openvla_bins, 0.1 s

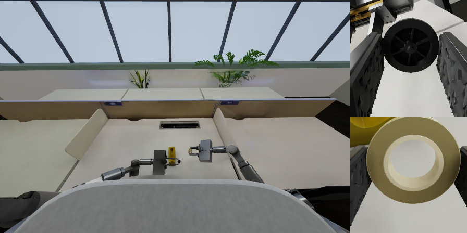R 135 297 832, -78 26 58, 26 -70 66, 48. L 13 341 739, 100 -1 1, 1 91 -41, 30. Base. Camera 903, 0 -74 -68

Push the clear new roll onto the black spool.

127 134 119 140 110 131 101 128 128 128 128 128 128 67 128 128 128
